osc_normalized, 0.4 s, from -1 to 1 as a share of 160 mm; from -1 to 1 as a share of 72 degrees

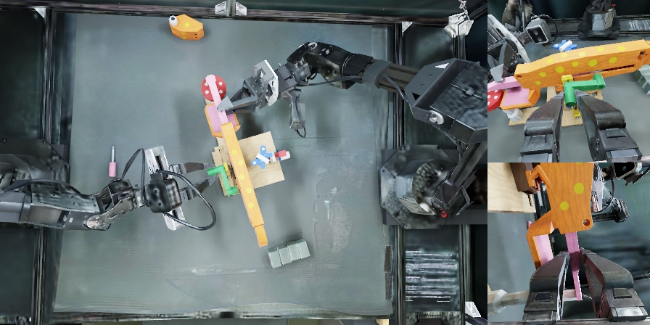R 153 12 167, -55 84 3, 14 6 99, 13. L 27 34 178, 30 -88 -37, -95 -27 -11, 12. Camera 10 10 846, 5 -6 -100, 1 -100 6

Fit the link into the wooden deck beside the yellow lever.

[0.000, 0.000, 0.000, 0.000, 0.000, 0.000, 1.00, -0.010, -0.004, 0.001, 0.057, -0.168, 0.001, 1.00]
